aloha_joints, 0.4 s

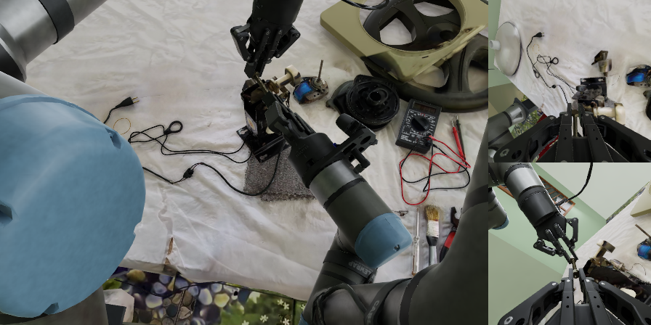R joints -20 -125 -135 75 57 57, 448 43 211, 81 58 -7, 29 -51 -81, 14. L joints -111 -118 -69 -105 100 -57, 513 83 217, -26 29 -92, 51 -77 -39, 15. Camera 72 4 742, 42 12 -90, 14 -99 -7
[-1.942, -2.061, -1.203, -1.837, 1.739, -1.003, 0.18, -0.344, -2.190, -2.350, 1.305, 0.999, 1.000, 0.16]

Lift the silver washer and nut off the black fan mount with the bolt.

[-1.941, -2.061, -1.203, -1.835, 1.741, -1.003, 0.00, -0.355, -2.197, -2.339, 1.310, 1.018, 1.108, 0.01]
